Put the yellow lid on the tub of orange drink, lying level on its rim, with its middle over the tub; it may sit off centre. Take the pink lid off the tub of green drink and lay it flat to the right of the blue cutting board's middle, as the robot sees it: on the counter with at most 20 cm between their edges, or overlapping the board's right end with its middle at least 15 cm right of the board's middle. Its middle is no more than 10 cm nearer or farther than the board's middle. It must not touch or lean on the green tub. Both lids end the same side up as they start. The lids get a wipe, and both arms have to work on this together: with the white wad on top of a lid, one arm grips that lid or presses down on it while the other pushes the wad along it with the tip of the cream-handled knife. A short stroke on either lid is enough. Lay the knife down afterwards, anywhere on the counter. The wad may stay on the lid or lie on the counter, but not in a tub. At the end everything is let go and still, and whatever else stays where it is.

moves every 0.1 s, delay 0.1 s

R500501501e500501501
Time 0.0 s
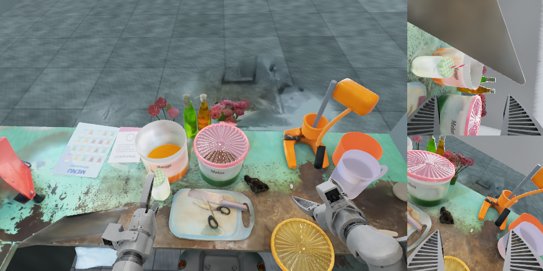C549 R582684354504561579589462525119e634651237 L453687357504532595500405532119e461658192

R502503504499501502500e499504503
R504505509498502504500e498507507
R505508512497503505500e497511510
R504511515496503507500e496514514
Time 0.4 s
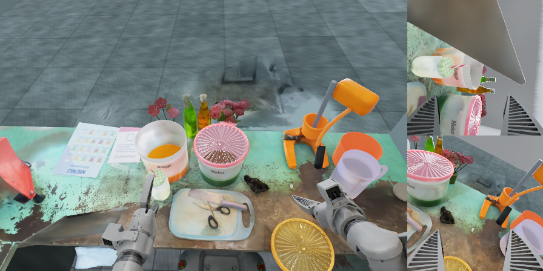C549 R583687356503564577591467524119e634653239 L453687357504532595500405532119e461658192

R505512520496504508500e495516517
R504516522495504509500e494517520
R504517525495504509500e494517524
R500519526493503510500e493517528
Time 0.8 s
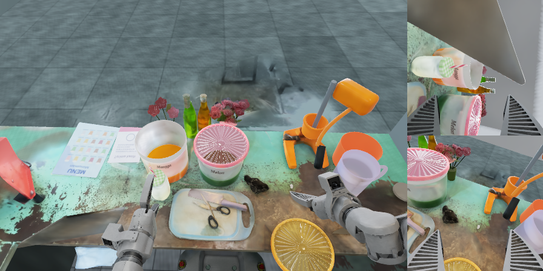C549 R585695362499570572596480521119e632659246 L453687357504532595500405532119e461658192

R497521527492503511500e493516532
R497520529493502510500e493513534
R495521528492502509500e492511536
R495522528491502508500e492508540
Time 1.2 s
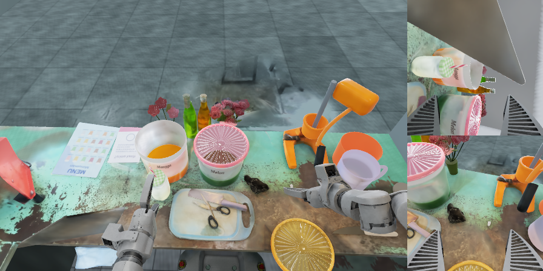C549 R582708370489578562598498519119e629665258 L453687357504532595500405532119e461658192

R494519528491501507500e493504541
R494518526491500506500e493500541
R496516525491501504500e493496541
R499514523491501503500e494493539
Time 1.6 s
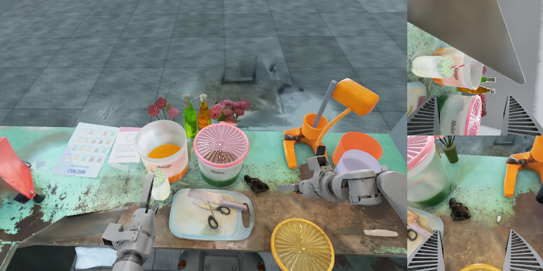C549 R579721378482586548598511517119e627667272 L453687357504532595500405532119e461658192

R504511523492501501500e495490537
R507509521492501501500e495488535
R509505519493502500500e496486531
R512502517494502499500e497485528
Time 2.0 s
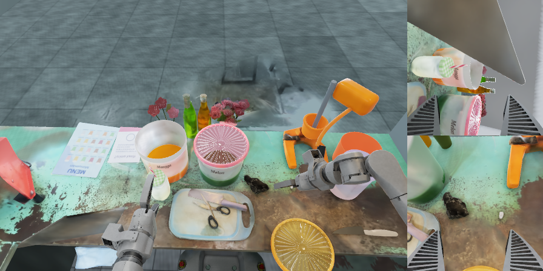C549 R580730383480592535598516514119e625664286 L453687357504532595500405532119e461658192

R515501515495502498500e497485524
R515499513495503499500e498486521
R514497511496503499500e498487518
R513496510497502499500e499488514
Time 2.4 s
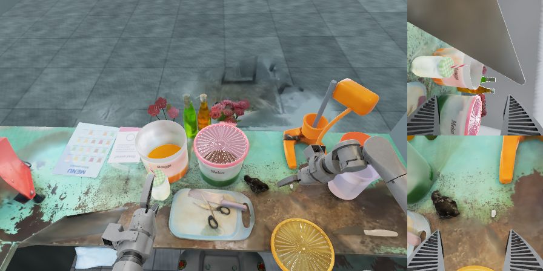C549 R585733386483595527598515510119e624660294 L453687357504532595500405532119e461658192

R510497507498501499500e499491510
R505495505e500494506
R501497503e500497502
hold
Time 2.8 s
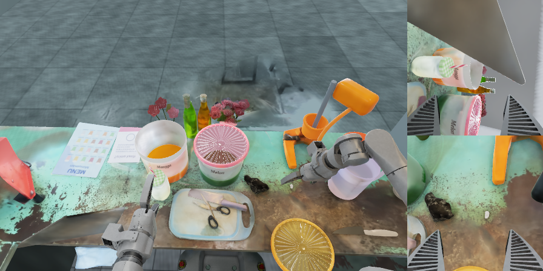C549 R589733388484596524599514507119e624657298 L453687357504532595500405532119e461658192

hold
R502499501
hold
R500503501499501499500e498500503
R496512504497502500500e493501510
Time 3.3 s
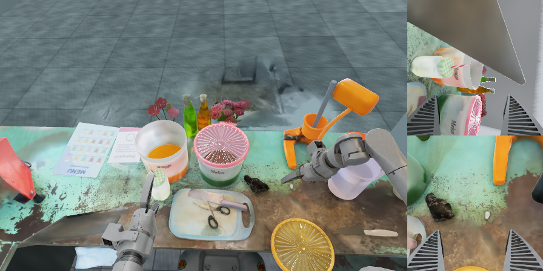C549 R589733388485596524599514507119e623657299 L453687357504532595500405532119e461658192

R489519509495503501500e485501520
R489525514493504500500e478499528
R491525518493504497500e473495534
R497519523494504494500e471490536
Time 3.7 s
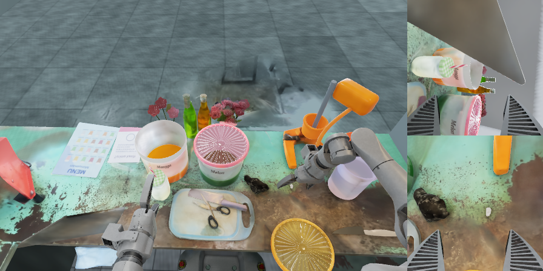C549 R588743388486598516599514503119e619657305 L453687357504532595500405532119e461658192

R503512525496504492500e471486534
R510503526498503491500e474484529
R513498523500503492500e479485523
R509494518501502495500e487489514
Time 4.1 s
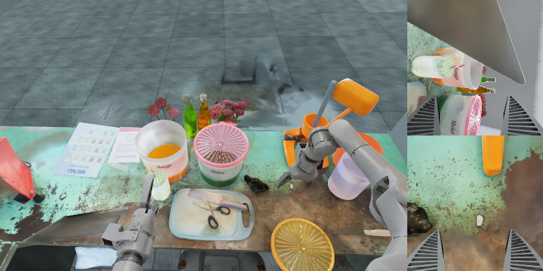C549 R592752394499600507600501497119e608653318 L453687357504532595500405532119e461658192

R503496510e493494507
R499497505
R499499502
hold
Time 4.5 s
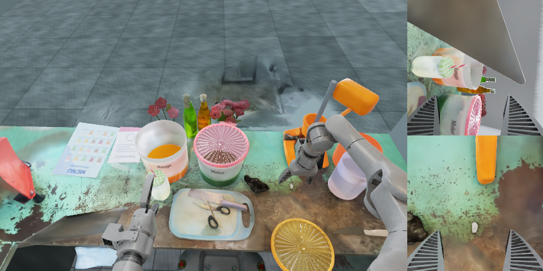C549 R594750398502600507600498495119e605650321 L453687357504532595500405532119e461658192

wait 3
R499509502e495502502
R499527503e488506503
R499531502e486508503
R498518499e491505502
R498506498
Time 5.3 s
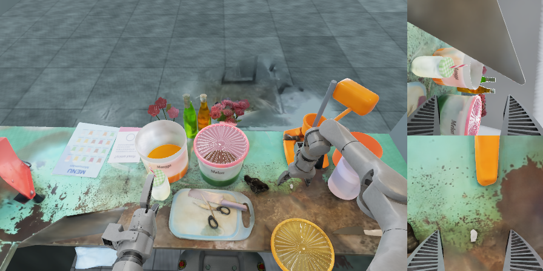C549 R594758399503600508600498495119e603652322 L453687357504532595500405532119e461658192

R499503497
R500503497
R500503497
R500503497
R500502498
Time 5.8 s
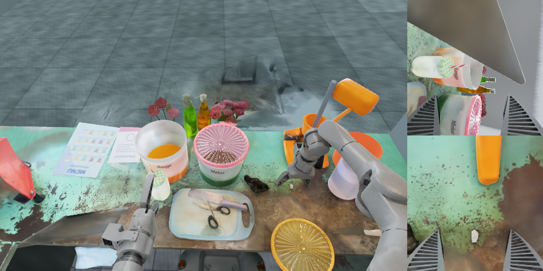C549 R594759399503600508600498495119e602652322 L453687357504532595500405532119e461658192

hold
hold
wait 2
R499500500500500500460
R499500500500500500460
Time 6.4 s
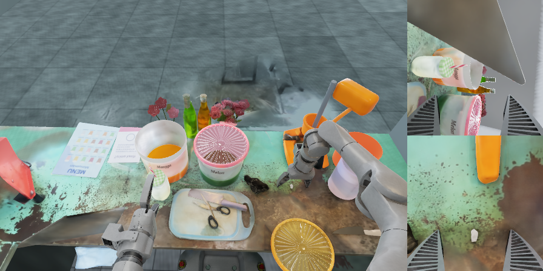C549 R594759399503600507600498495109e602652322 L453687357504532595500405532119e461658192

R500500500500500500460
R499500500500500500460
R499500500500500500460
R500500500500500500466
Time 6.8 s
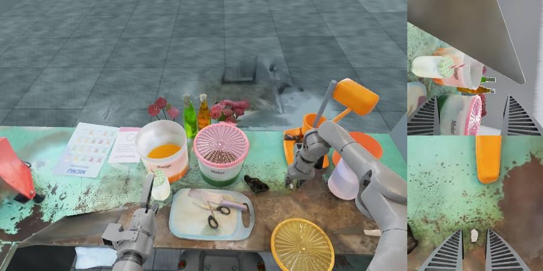C549 R594759399503600507600498495035e602653322 L453687357504532595500405532119e461658192

R500499500500500500481
R500499500500500500495
hold
hold
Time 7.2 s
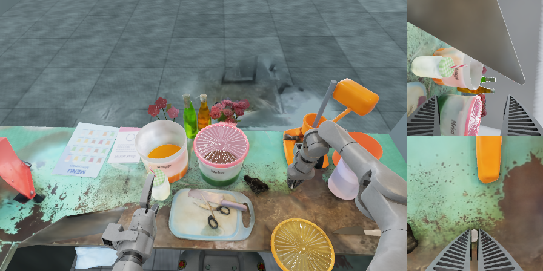C549 R594759399503600507600498495011e602652322 L453687357504532595500405532119e461658192

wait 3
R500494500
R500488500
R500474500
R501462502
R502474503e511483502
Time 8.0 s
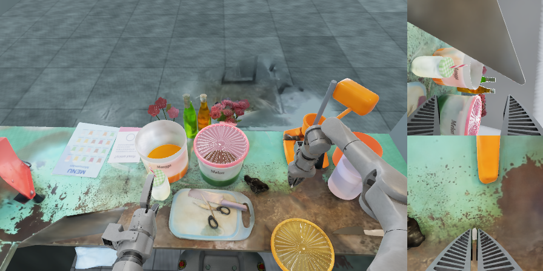C549 R593755398502600507600498495009e604651322 L453687357504532595500405532119e461658192

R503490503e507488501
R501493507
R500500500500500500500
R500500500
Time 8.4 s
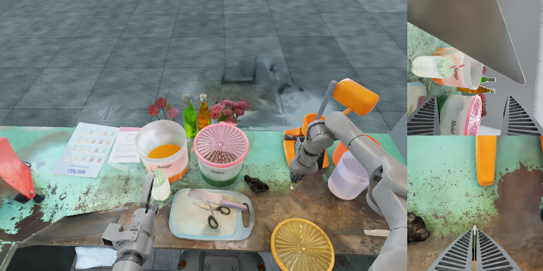C549 R593748398503600507600498495004e607647322 L453687357504532595500405532119e461658192

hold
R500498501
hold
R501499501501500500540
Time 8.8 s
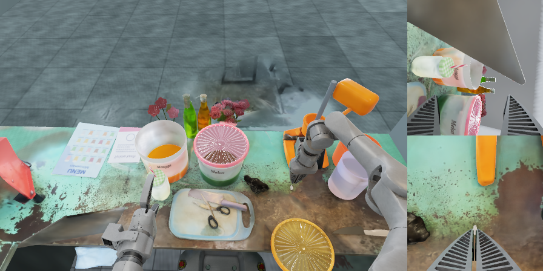C549 R593749398503600506600498495004e606647322 L453687357504532595500405532119e461658192

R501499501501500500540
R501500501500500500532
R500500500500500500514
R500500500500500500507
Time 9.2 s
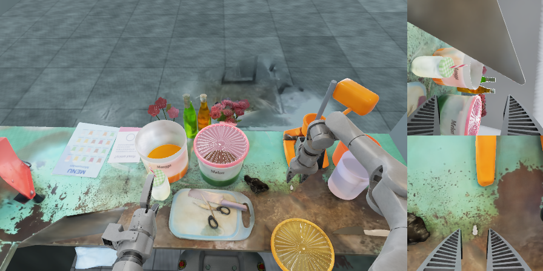C549 R593748398502600507600498495049e607647322 L453687357504532595500405532119e461658192

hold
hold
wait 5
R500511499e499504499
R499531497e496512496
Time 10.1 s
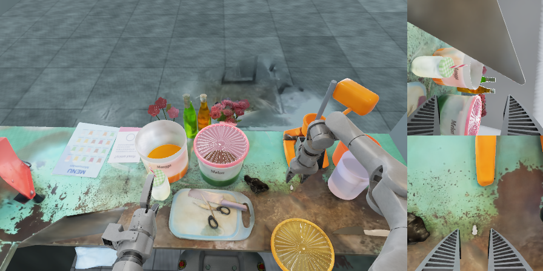C549 R593749398502600507600498495053e606648322 L453687357504532595500405532119e461658192

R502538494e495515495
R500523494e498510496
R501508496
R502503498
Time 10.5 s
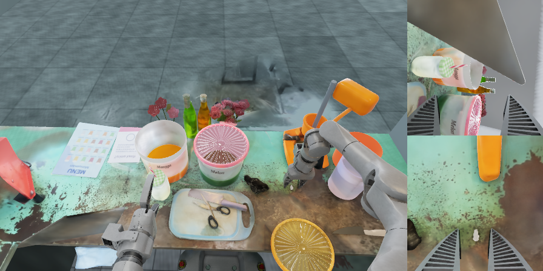C549 R593758398502600507600499495053e605651321 L453687357504532595500405532119e461658192

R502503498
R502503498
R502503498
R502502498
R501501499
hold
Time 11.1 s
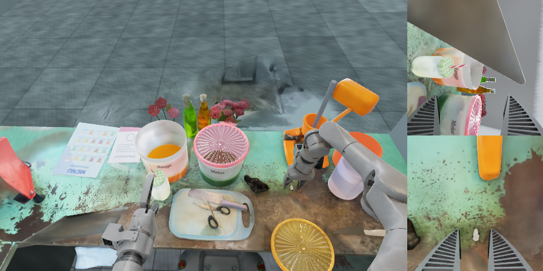C549 R593759397502600507600498495053e605651321 L453687357504532595500405532119e461658192

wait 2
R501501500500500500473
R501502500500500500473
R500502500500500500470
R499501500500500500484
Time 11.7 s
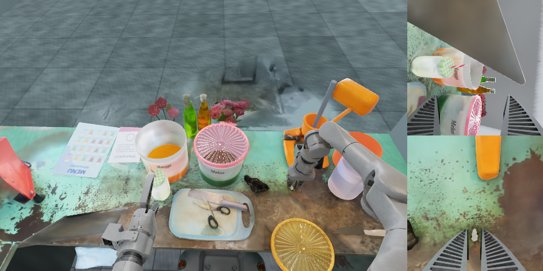C549 R593759397502600507600498495018e605651321 L453687357504532595500405532119e461658192

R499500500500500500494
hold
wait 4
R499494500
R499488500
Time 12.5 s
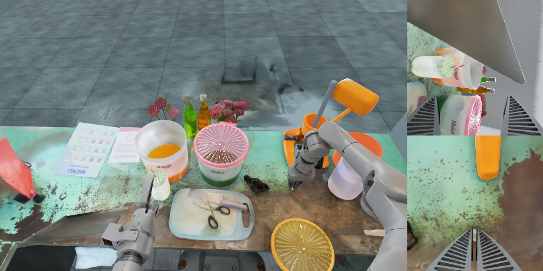C549 R593759397503600507600498495006e605651321 L453687357504532595500405532119e461658192

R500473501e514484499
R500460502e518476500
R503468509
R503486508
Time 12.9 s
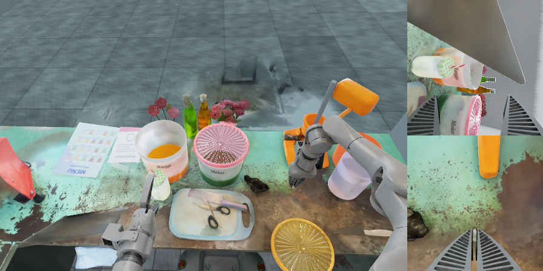C549 R592750396502600506600498495006e609646321 L453687357504532595500405532119e461658192

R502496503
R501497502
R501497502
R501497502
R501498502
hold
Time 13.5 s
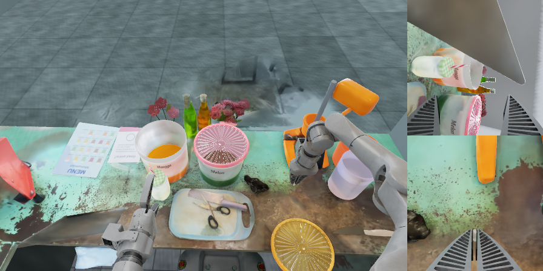C549 R593749397503600507600498495006e610645321 L453687357504532595500405532119e461658192

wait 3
R500500500501498499500e502499499
R500500500501494497500e503497499
R501499501502489495500e504494500
R499498501503484494500e506491499
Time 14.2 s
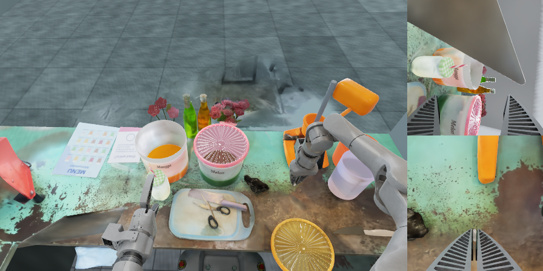C549 R594749397505600508600495500006e610644321 L453687357504532595500405532119e461658192

R498498497503479492500e509488498
R498499494503475491500e510486498
R497498491502473491500e511484497
R497499486501471491500e511482497
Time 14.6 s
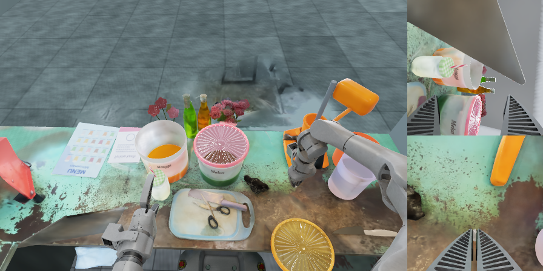C549 R594750394514598513593482531006e614640320 L453687357504532595500405532119e461658192

R496500480499469491500e512481496
R496500474497469492500e512480495
R496501468496469493500e513480494
R497501462495470493500e513481492
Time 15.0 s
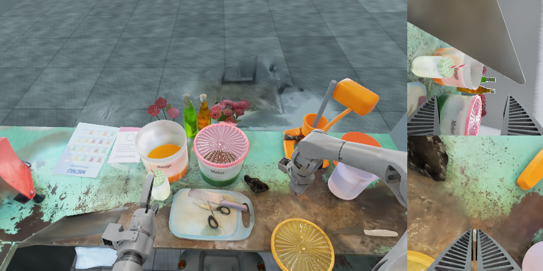C549 R594752386520597517572474564006e618633318 L453687357504532595500405532119e461658192

R496500458494472495500e512482492
R496500456493475496500e511483491
R496499457493478497500e510485492
R496498461493481497500e508487493
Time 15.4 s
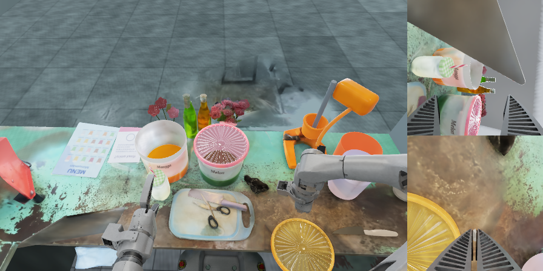C549 R595753366522596515535478591006e623626314 L453687357504532595500405532119e461658192

R496497466494484498500e507489494
R498498473496488499500e506491494
R497498484498494500500e504495496
R496498495e502498498
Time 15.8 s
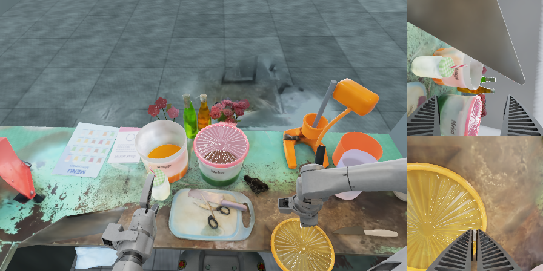C549 R594753353522597512516485597006e625622312 L453687357504532595500405532119e461658192

R497500499
hold
hold
hold
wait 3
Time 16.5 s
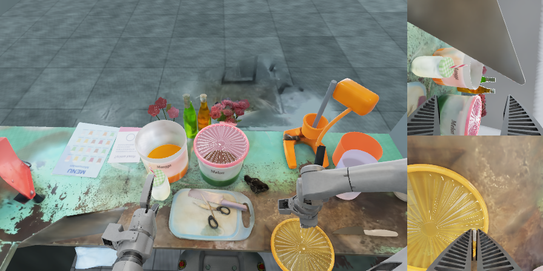C549 R593753352522597512515485598006e626621311 L453687357504532595500405532119e461658192

hold
R500502494498497502500e503495496
R500506478494492505500e510486489
R498505464490488507500e513479483
R496499469491490506500e511482486
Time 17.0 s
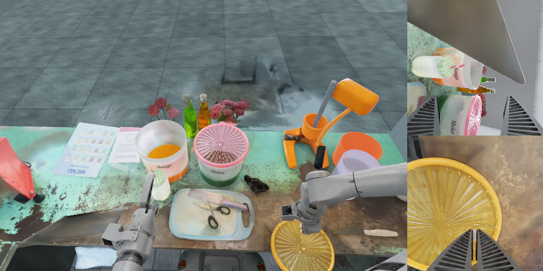C549 R594756344517598506507492599006e628619309 L453687357504532595500405532119e461658192

R495496488496496503500e505491493
R497497500
R499499501
hold
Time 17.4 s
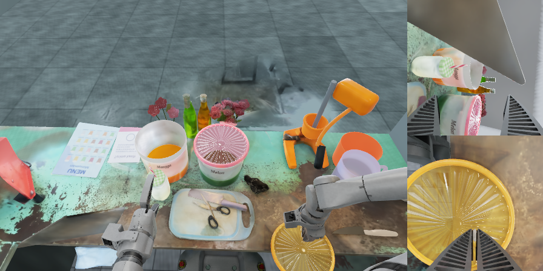C549 R592755339513599502502498600006e630615306 L453687357504532595500405532119e461658192

hold
R500499500500500501514
R500499501500499501514
R500495501500499500519
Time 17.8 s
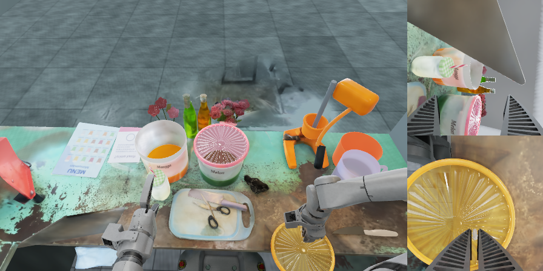C549 R593755339513599502501498600015e630615305 L453687357504532595500405532119e461658192

R500491500500500500512
R501477500500500500519
R502466500500501500515
R501460504501500500508
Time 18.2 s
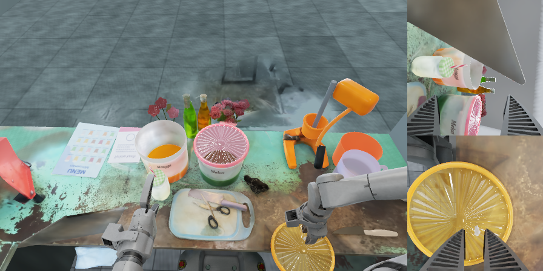C549 R592751338512599501501499600035e631612304 L453687357504532595500405532119e461658192

R501460503
R500476505
R501491506
R501499501
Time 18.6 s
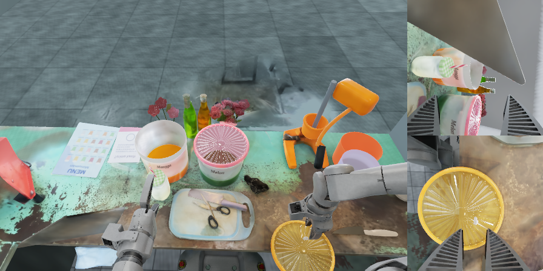C549 R592738339512599502501498600042e632604300 L453687357504532595500405532119e461658192

hold
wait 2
R504501503501501500500e502501497
R514504512502502499500e504504494
R528507524503502498500e507508490
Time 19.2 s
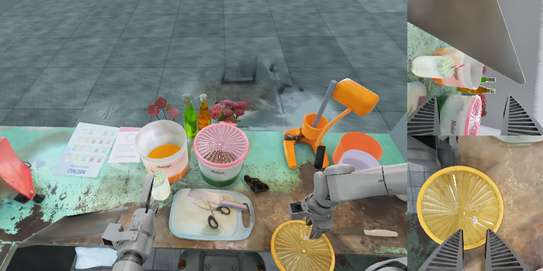C549 R594738340513599503501497600042e633605299 L453687357504532595500405532119e461658192

R542512528503503497500e509512485
R557516526503503496500e511515481
R571518519502503494500e511517478
R581516510500503491500e510518477
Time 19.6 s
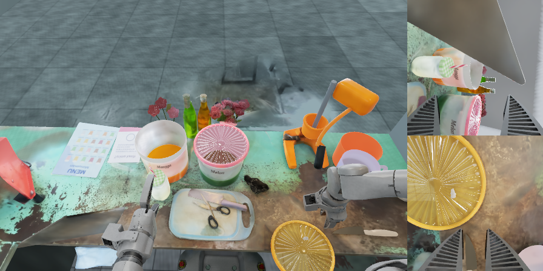C549 R611741350518598507503492600042e635608294 L453687357504532595500405532119e461658192

R586514500498503489500e509518478
R585515486496502489500e507517478
R575513478495502490500e506514480
R558508478495501492500e504510485
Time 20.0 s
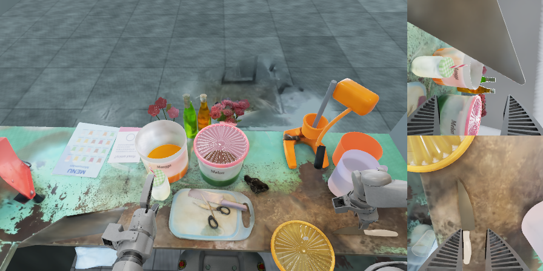C549 R649747350535594504505494600042e639615285 L453687357504532595500405532119e461658192

R536506483496501495500e502506490
R514503492e501503496
R503502497
R500502498
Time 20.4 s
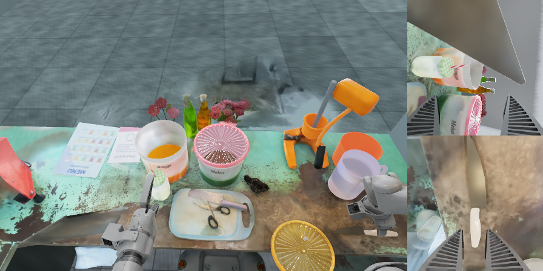C549 R662748344541591500506497600042e639618281 L453687357504532595500405532119e461658192

R500502498
R500502499
R500501499
hold
hold
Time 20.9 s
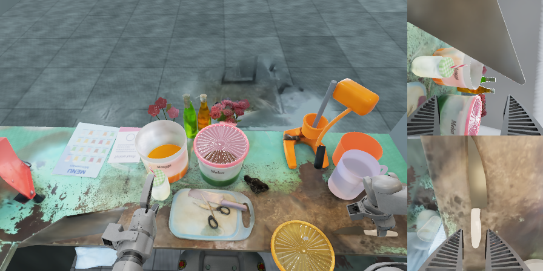C549 R662748344541591500506498600042e639618281 L453687357504532595500405532119e460658192

hold
R501505500500500503500
R501510500500500505500
R501512501501500506500 Le478497496
R500512501501500506500 Le470496495
R500513500500501506500
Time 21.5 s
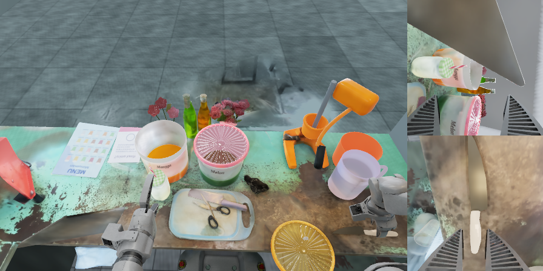C549 R663752344535594501505498600042e640620279 L452687357503532595501405532119e457658192

R499515500500501506500e500511496
R499514498500501504500e500511497 L505501499500500500486e477495497
R501514493 L510503499500500500486e475493496
R500509496 L510506497500500501480
